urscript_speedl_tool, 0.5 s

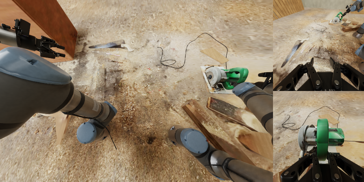R 693 570 263, 2 80 59, 100 1 -4, 31. L -472 409 424, 67 71 24, 33 0 -94, 65. Camera 765, -2 93 35, 100 2 0

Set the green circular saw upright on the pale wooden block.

speedl(in_tool([-0.018, 0.000, 0.009, 0.00, 0.00, 0.00]), a=5) # right
rq_move(254) # right
speedl(in_tool([0.000, 0.000, 0.000, 0.00, 0.00, 0.00]), a=5) # left
rq_move(64) # left
